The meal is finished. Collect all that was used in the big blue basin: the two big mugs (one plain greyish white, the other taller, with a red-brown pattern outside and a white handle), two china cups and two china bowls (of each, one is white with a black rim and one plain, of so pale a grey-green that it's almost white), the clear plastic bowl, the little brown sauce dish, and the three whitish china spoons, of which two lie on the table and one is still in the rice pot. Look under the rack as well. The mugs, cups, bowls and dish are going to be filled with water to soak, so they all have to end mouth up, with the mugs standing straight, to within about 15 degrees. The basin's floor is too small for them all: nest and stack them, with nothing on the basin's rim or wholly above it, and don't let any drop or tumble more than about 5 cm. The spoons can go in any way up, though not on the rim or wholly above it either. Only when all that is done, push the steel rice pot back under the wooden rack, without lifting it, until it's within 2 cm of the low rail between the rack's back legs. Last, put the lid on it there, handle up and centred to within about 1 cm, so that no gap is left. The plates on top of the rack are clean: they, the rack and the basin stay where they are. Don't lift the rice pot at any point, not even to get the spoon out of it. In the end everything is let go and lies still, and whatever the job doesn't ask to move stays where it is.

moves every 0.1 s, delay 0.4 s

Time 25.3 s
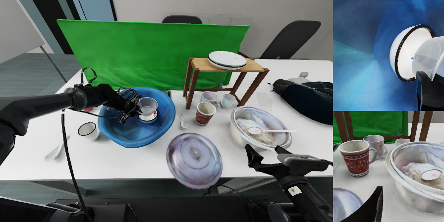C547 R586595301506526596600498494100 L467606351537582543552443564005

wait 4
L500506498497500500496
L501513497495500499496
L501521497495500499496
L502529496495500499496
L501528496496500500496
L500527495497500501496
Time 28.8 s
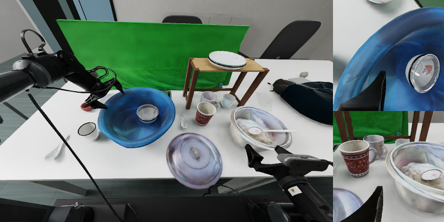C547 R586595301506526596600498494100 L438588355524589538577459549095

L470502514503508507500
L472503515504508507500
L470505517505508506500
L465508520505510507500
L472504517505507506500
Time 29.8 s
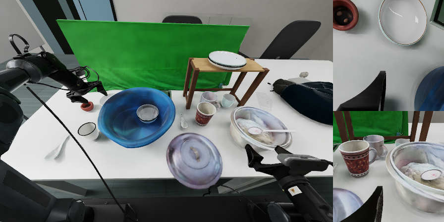C547 R586595301506526596600498494100 L412594365516591538592472528095

L471509519506508508500
L467513522507510509500
L474509517506507507500
L474510517506507507500
L471510519506507508500
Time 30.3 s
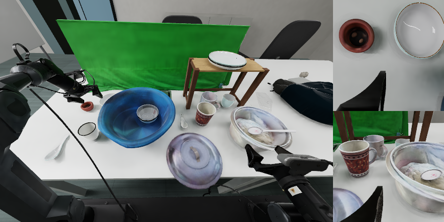C547 R586595301506526596600498494100 L401602371513590541597480514095

L469512521506509509500
L475509517505507507500
L478506515505505506500
L481503514505504506500
L482502514505504506500
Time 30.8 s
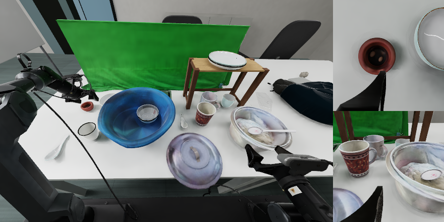C547 R586595301506526596600498494100 L390610377510590543599488502095

L485501512505504505500
L487499511505503504500
L489498510504502503500
L489496509504502503500
L490496509504502503500
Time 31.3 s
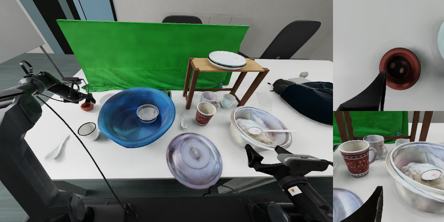C547 R586595301506526596600498494100 L383616380507589545600495494095

L491496508504502503500
L491496508504501503500
L493495507503500502500
L495493507503500501500
L497492506
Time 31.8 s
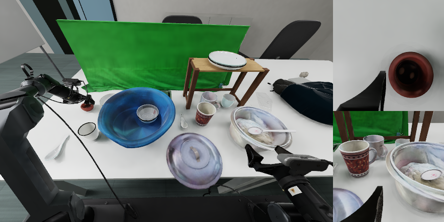C547 R586595301506526596600498494100 L380618382507588547599497490095

L498492505
L498492504
L498492504
L499494503
L499496502
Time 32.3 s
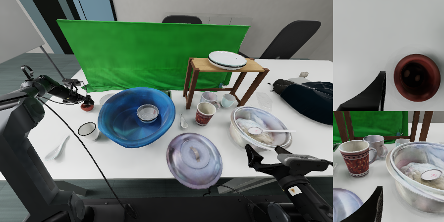C547 R586595301506526596600498494100 L378619383506588548599499489095

L500497501
L500498500
L500499500
hold
L500508501
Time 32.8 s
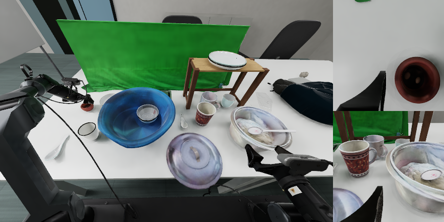C547 R586595301506526596600498494100 L378617384506587549599499489095

L500516501
L500522501
L501528499
L501525498
L501520498
L501513498
L501509498
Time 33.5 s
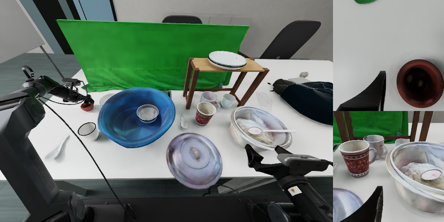C547 R586595301506526596600498494100 L377620385505586550599500490095

L501508498
L502508498
L502508498499500500460
L501508498499500500460
L501506498499500500460
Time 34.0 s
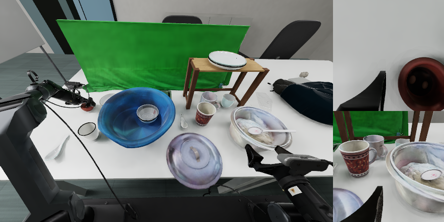C547 R586595301506526596600498494100 L377624385506586550599500489095

L501505498499500500460
L501504498499500500460
L500504498499500500460
L500504498
L500503498
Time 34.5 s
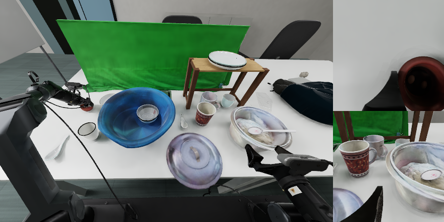C547 R586595301506526596600498494100 L377624384505586550599500490068

L501503498
L500503498
L501493499
L501482499
L507470496
L512457494
L515450495
L522446498503500501490
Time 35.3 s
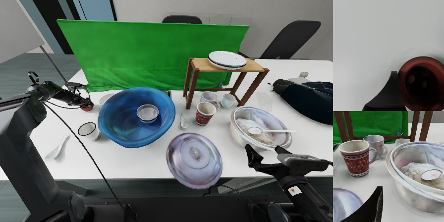C547 R586595301506526596600498494100 L377624384505586550600500491068

L528449497503500501490
L533451495
L525461497
L525462496
L527461495
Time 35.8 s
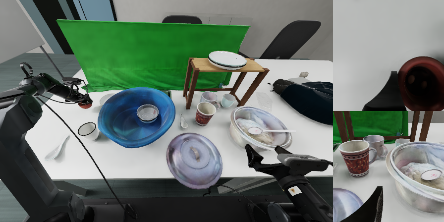C547 R586595301506526596600498494100 L382614381506588548599499490068

L533457493502501500490
L526462496
L527462496
L529462494
L534459492
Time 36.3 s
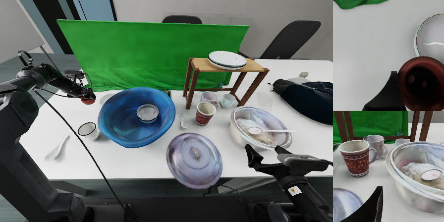C547 R586595301506526596600498494100 L394603379506588547599499490068

L526464494
R500497502498500501460 L527465494503500500490
R500495503496500501460 L530465493
R499492505494500501460 L536462491
R500492504496500501471 L528467493503500500490
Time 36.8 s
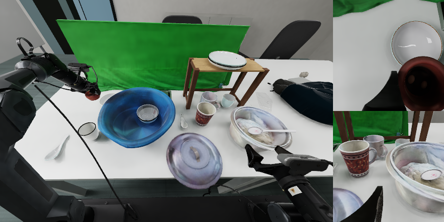C547 R586595301506526596600498494100 L405593376506588548599499488068

R499491509493500501484 L530471492503500500490
R498489513490500503495 L533474490
R496486517488500504500 L541473489
R497488513492500503500 L531475492503500500490
R494493518491501504500 L531479492503500500490
